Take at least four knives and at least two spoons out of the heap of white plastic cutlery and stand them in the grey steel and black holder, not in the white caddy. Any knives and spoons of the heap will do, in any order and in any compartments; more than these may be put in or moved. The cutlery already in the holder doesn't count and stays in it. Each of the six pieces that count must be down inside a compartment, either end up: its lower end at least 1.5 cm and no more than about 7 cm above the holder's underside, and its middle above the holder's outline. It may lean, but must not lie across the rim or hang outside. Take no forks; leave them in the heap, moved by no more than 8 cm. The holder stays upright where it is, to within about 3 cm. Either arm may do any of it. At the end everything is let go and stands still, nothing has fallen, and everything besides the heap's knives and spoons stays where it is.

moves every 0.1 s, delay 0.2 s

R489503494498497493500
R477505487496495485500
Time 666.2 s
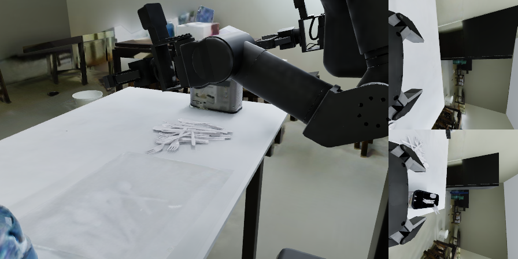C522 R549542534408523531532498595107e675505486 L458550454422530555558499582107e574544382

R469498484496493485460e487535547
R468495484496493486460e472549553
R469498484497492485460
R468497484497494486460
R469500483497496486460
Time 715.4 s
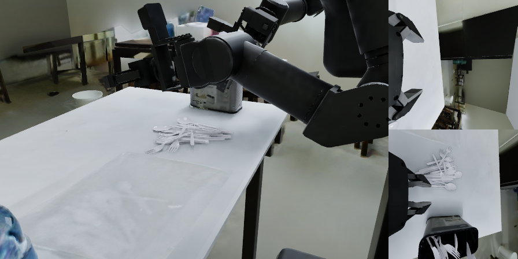C522 R525573508463592512539503592041e601509567 L458550454422530555558499582107e574544382

R492514491496502489500
R490513490496501490500e472497493
R492506497499501495500e480492499
R493505498499501496500
R496507496498501494500
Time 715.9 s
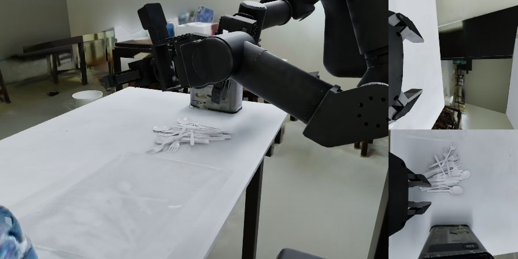C522 R522579503480598507541502591041e589511562 L458550454422530555558499582107e574544382

R495507496498501495500
R495505496499501496500e485493498
R496505496499501496500e484490499
R495504498499500496500
R496505498499500496500
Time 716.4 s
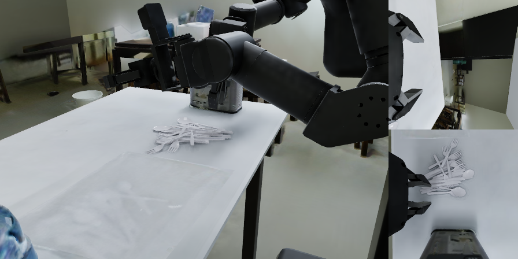C522 R520582500489599504543501590041e583510561 L458550454422530555558499582107e574544382

R496504498
R498502499e493494500
Re495493502
R498499502
hold
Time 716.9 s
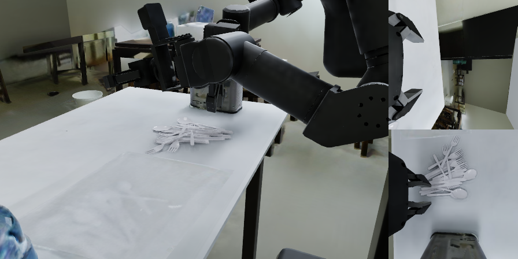C522 R519584499493600503543500590041e578508559 L458550454422530555558499582107e574544382

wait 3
R486503506501505498500
R473506512502509496500
R473504512502508498500
R474504512503507498500
R471506513503509497500e476491487
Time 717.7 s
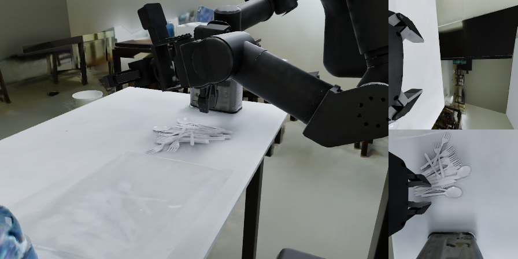C522 R513586502497600505549498587041e573507557 L458550454422530555558499582107e574544382

R474504511502508498500e478488490
R473505514503507498500
R471509514503508497500
R478506510502506499500
R489511505501503500500
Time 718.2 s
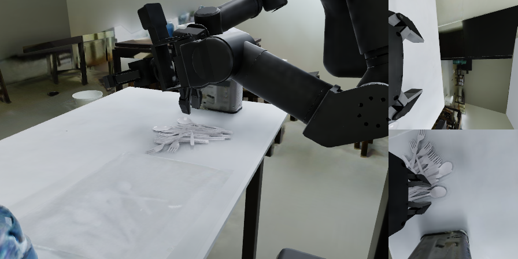C522 R500589508503600508561492579041e564505551 L458550454422530555558499582107e574544382

R495519502501502499500e491500490
R499521500e492500490
R499516502
R499510502
R501508500
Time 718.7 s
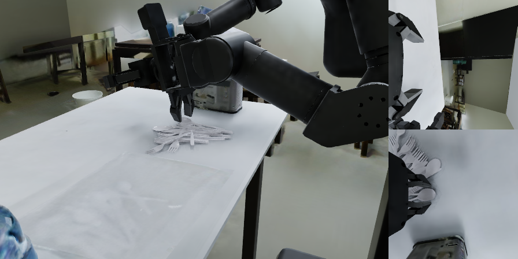C522 R495596510504599510564490576041e559505546 L458550454422530555558499582107e574544382

R501505499
R501503499
R500502500500499500482
R501501500500499500482
R501501500500500500487
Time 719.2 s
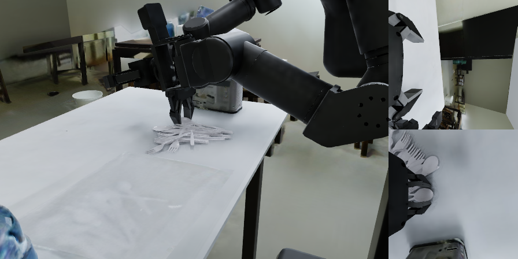C522 R495599510504599510564489576039e558506544 L458550454422530555558499582107e574544382

R501501500500500500488
R500501501500500500488
R500500501500500500488
R491499510
R482498518
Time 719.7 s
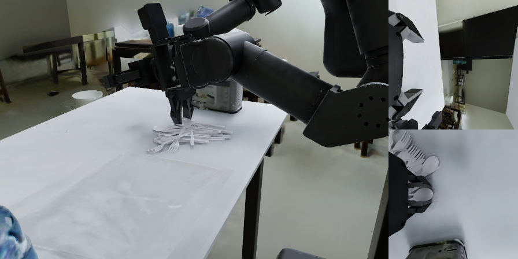C522 R495599510504599510564490576036e558506544 L458550454422530555558499582107e574544382

R475494525
R475490522
R483491514
R492483505
R498473499
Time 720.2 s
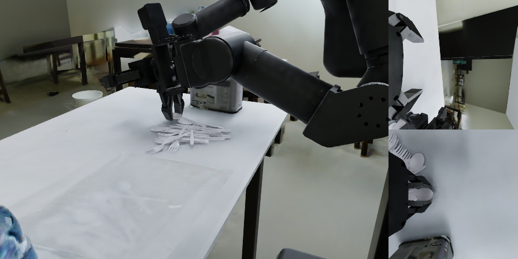C522 R487597518505599510564489576036e554503541 L458550454422530555558499582107e574544382

R497468499
R497469499
R497481499
R497492500
hold
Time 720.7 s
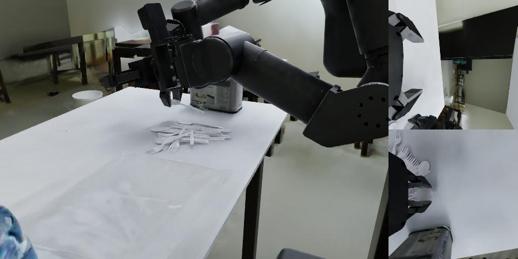C522 R486586519505599510564489576036e556498546 L458550454422530555558499582107e574544382

hold
R507485504503498507490
R515470509506495514490
R520462510506494517490
R520462509506494517490
R520463509506493517490
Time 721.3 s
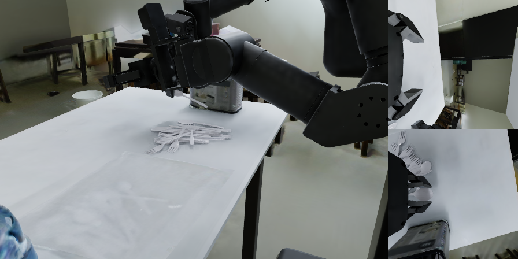C522 R490578522491598516563493578036e563495555 L458550454422530555558499582107e574544382

R520463509506493516490
R521464509506494516490
R521463509506494517490
R522465509506494516490
R522465509506494516490
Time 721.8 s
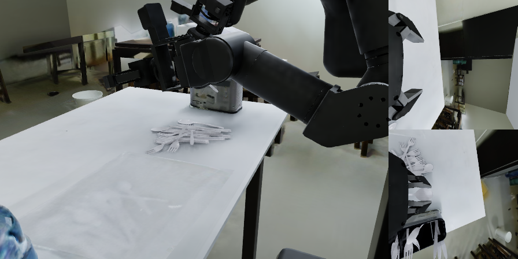C522 R499559528460588525555501584036e583490570 L458550454422530555558499582107e574544382

R522467510507495516490
R523470511507495516490
R525475510506494516490
R526478511506494516490
R528482512506495515490
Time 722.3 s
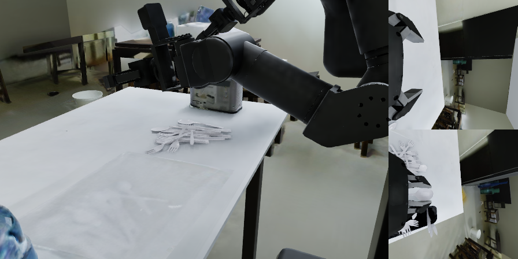C522 R509541534432567530544505589036e606485576 L458550454422530555558499582107e574544382

R529485513506495515490
R530489514506495514490
R530493515506495514490
R530495515506496514490
R531498516506496513490
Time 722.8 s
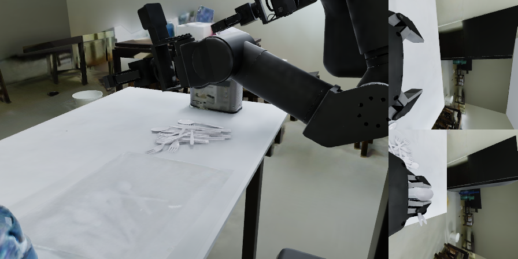C522 R521530540412539528532505595036e632479575 L458550454422530555558499582107e574544382

R525509512504497510490
R520520510503498507490
R512531503502499503490
R507539500
R502530498
